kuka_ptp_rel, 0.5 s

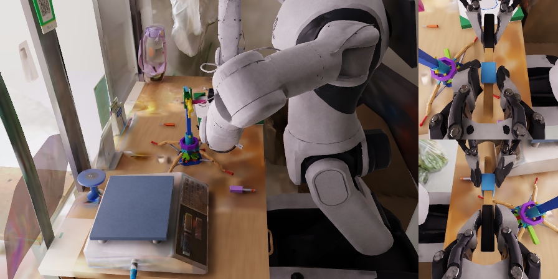R joints 35 -70 -83 -121 -13 2 -40, 265 -45 170, 3 85 -53, 100 -2 2, 20. L joints -11 -46 49 -115 31 -9 14, 267 18 169, -2 -86 -51, -100 0 3, 24. Camera 245 1013 825, 6 -81 -58, -100 -7 0

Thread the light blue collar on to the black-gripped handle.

R: PTP_REL {A1 0.02, A2 0.11, A3 -0.16, A4 -0.07, A5 -0.07, A6 0.14, A7 0.06}
R: GRIP(3.3)
L: PTP_REL {A1 0.77, A2 -1.84, A3 -1.09, A4 0.04, A5 -1.44, A6 1.56, A7 -1.10}
L: GRIP(7.4)
